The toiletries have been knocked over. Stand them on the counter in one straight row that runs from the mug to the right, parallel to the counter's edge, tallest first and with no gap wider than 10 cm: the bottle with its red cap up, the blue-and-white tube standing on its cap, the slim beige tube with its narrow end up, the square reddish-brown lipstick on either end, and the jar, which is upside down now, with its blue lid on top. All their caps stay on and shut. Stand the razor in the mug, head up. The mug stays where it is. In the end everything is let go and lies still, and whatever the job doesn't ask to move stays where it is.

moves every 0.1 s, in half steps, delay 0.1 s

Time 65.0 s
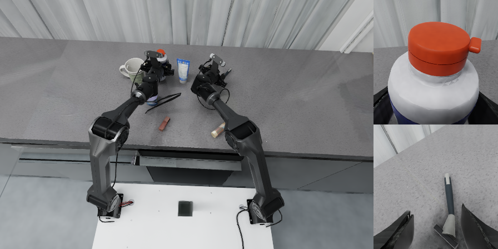C561 R543681419544550575578520441045 L474672424507535593599510489063

R514506493496502494500 L506396492519504479490
R514506493496502494500 L506396492519504479490
R514506491496502494500 L506396492519504479490
R514506491496502494500 L506396492519504479490
R514506493496502494500 L506396492519504479490
R514506493496502494500 L506396494519504479490
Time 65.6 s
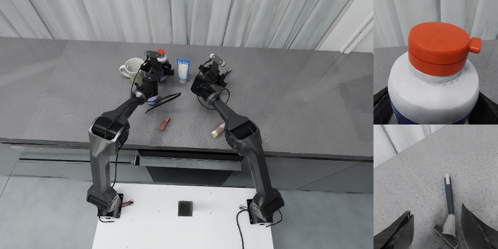C561 R543681419544550575578520441045 L474672424507535593599510489063

R514506491496502494500 L506396494519504479490
R514506491496502494500 L506396492519504479490
R514506493496502494500 L506396494521504479490
R514506493496502494500 L506396494521504479490
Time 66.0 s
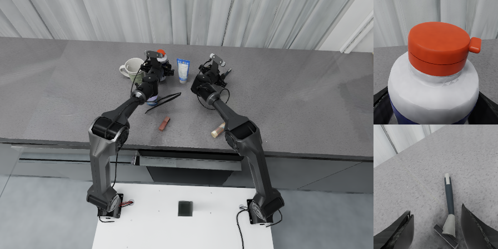C561 R543681419544550575578520441045 L474672424507536593599510489063

R514506491496502494500 L506396494519504479490
R514506493496502494500 L506398492519504481490
R514506493496502494500 L506398492519504481490
R514506491496502494500 L506396492519504479490
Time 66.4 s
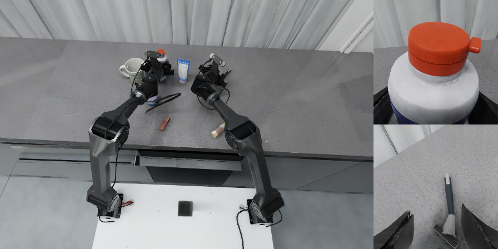C561 R543681419544550575578520441045 L474672424507535593599510489063

R514506491496502494500 L506396492519504479490
R526520497494504492500 L504400494519502477490
R538534500492504490500 L502402496519500473490
R553550518491506488500 L500406498521498469490
R568562533491508488500 L496408500521496467490
R564554535491506488500 L494410498521498469490
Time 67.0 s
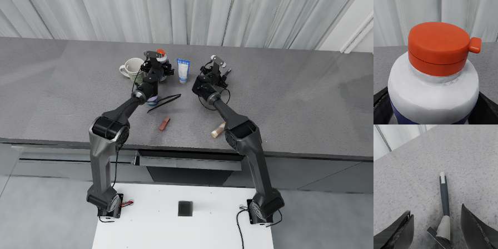C561 R546686421546551573577518439045 L474672425507534594599506490063

R556538534494504490500 L494414496519498473490
R545522532496502492500 L496416496517498475490
R535514526498502494500 L496416494517498477490
R531514519 L492414494517498477490
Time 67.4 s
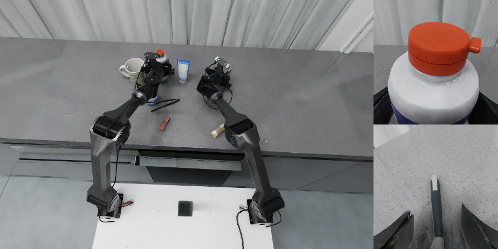C561 R553693427549551571576514437045 L475673425508533594600501492063

R525512511 L492412494519498479490
R522510505496502498500 L492412496519498481490
R520508501 L494422496515498481490
R518506499494502498500 L494432496511498481490
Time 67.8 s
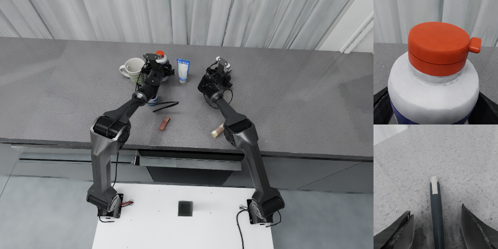C561 R554696429549551570576514436045 L475674425508533594600499492063

R518504497496500498460 L496438494509500482490
R518504495494502496460 L498442494509500482490
R520508493494502496471 L500442494509500482490
R522512491492504496491 L500450494507500482490
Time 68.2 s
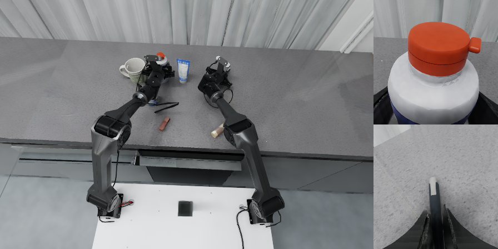C561 R554696430548551571577515438010 L475677425508535593600499492063

R520514491492504496491 L498452494507500482490
R522514491492504496491 L498452494507500482490
R522516491492504496491 L500454494505502484490
R522516491492504496491 L500456494505502484490
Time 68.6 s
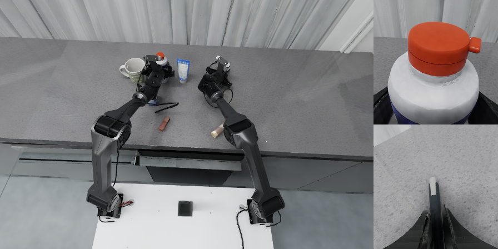C561 R553696430548552571577515438010 L475677425508534594600498492063

R520516491494504496491 L500458494505502484534
R520514491494504498491 L500460494505502482534
R520516491492504498491 L498450496507500484527
R522516491492504496491 L496436496511498483508
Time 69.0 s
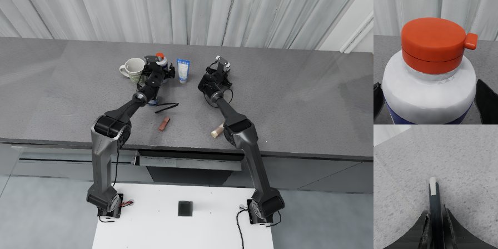C561 R553696430548552571577515438010 L475678425509535593600498491091

R522516491492504496491 L494428496513498483500
R520516491492504496491 L490422498513496483500
R520514491494504496491 L489414472513496483500
R522516491494504496491 L486406449511496483500
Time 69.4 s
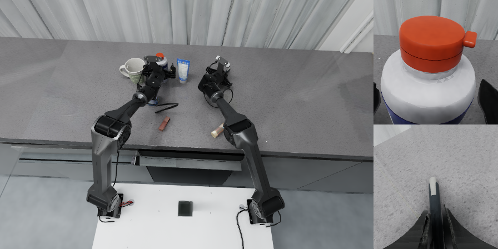C561 R553696430548552571577515438010 L475678425509535593600498491095

R520516491492504498491 L481402427511496483500
R522516491492504496491 L480404415511498483500
R522514491492504496491 L478412411509496484500
R520514491494504496491 L483424439509496484500
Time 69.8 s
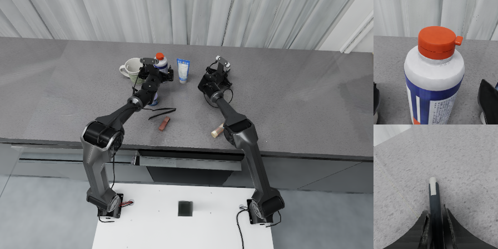C561 R553696430548552571577515438010 L473671414509535593600499491095

R520516491492504496491 L468440447509496484500
R520516491492504496491 L448456446509496484500
R520514491492504496491 L431464441509496484500
R520514491494504496491 L444460458509496484500
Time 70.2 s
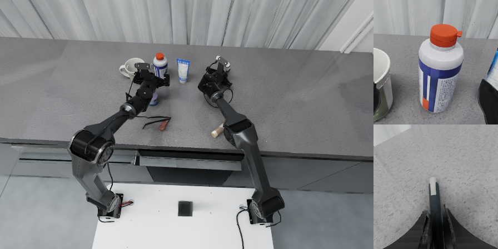C561 R554696430548552571577515438010 L468668404508535593600498492095

R520516491494504496491 L446458456503498482500
R522516491492504498491 L442458449499500482500
R522516491492504496491 L433462439497502480500
R522516489492504496491 L446466454499500482500
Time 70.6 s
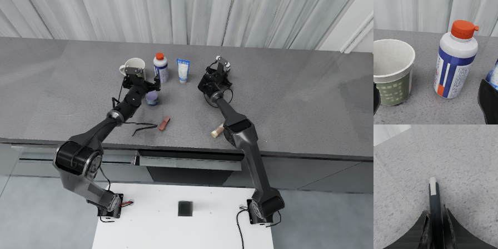C561 R553696430548552571577515438010 L460667396511536593599496490095

R522514491494504496491 L446468452495500480500
R520516491494504496491 L442472447493498480500
R522516491492504496491 L433472439489498478500
R522516489492504496491 L446476452493496480500
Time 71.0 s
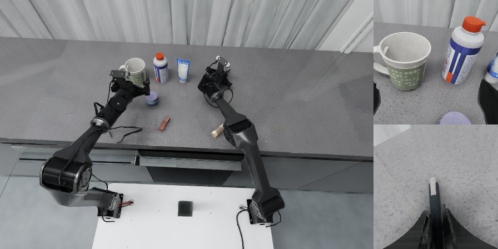C561 R553696430548552571577515438010 L451664388515540590599492487095

R522516489492504496491 L450478450493496480500
R522516491492504496491 L447478442491494482500
R522516491492504496491 L443478432489492480500
R520514491492504496491 L456484448491490480500
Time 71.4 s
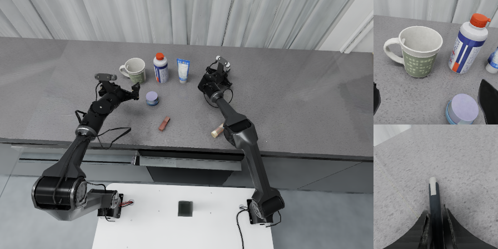C561 R553696430548552571577515438010 L443661380517543589598490486095

R520514491494504496491 L457488444487486485500
R522516491494504496491 L455486438485480489500
R520516491494504496491 L453486434486478491500
R522516489492504496491 L455488438486476491500
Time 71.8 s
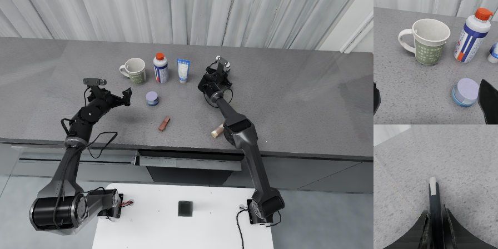C561 R554696430548552571577515438010 L437658370515548586599490488095

R522516489492504496491 L462490446486476491500
R522516489492504496491 L466492453488476491500
R522516489492504496491 L471490469491478488500
R522516489492504496491 L475486479495478488500
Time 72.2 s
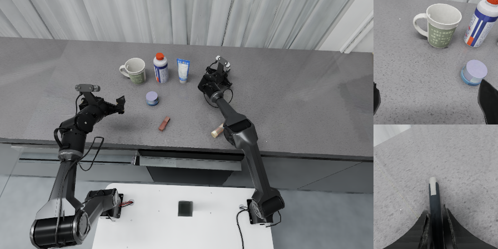C561 R554696430548552571577515438010 L432658360509556583600494493095

R522516489492504496491 L477484485497478488500
R522516489492504496491 L477482487499478488500
R520516491494502496491 L479482489499480488500
R516514493494502498491 L482482493501482488500
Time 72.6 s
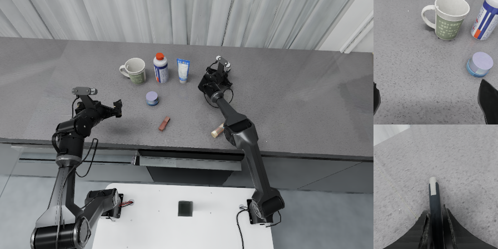C561 R554696430548552571577514437010 L430658355505559580600496498095

R512514495 L484482499501482488500
R512514495 L482484499501482488500
R512514495 L482484497501480488500
R512514495 L484484499503482488500
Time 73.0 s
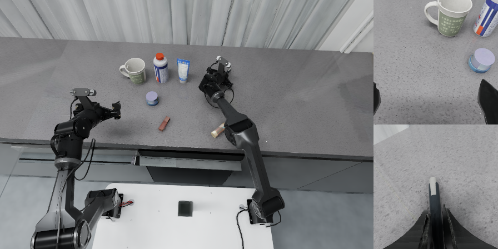C561 R555696429548552571577513438010 L429657353503561579600497499095

R510512498 L484484505503482488500
R510514498 L488484509505484488500
R510514498 L488486511505484486500
R508514498 L490486510505484486500
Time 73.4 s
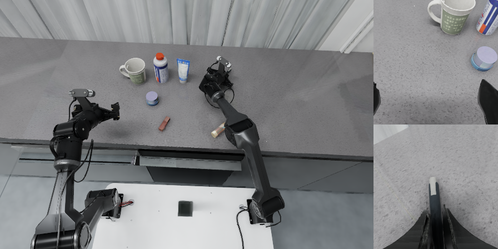C561 R555696429548552570577513438010 L428657352501562579600498500095

R510514498 L490486510505486486500
R510514498 L490486510505486486500
R508512498 L490486510505486488500
R508512498 L490486510505484486500
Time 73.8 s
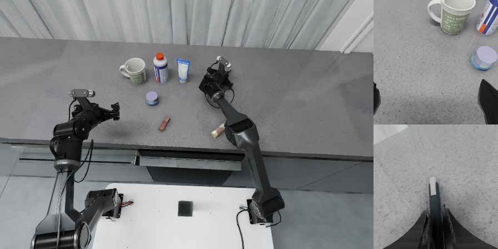C561 R555696429548552570577513438010 L429657352501562579600498500095

R510512498 L491486512505484486500
R508512498 L491486512505486486500
R508514498 L491486512505486488500
R510512498 L491486512505486488500
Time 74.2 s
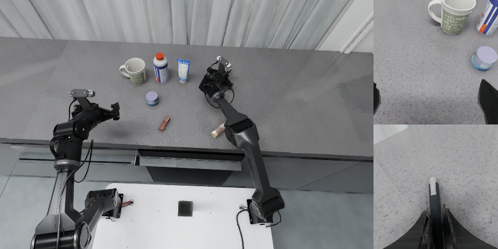C561 R555696429548552570577513438010 L428657352501562579600498501095

R508512498 L491486512505486486500
R510512498 L491486512505486488500
R510512498 L491486512505486486500
R508512498 L491486512505486486500
R510512498 L491486512505486486500
R508512498 L491488512505484486500
R508514498 L491488512505484486500
R510512498 L491488512505484486500
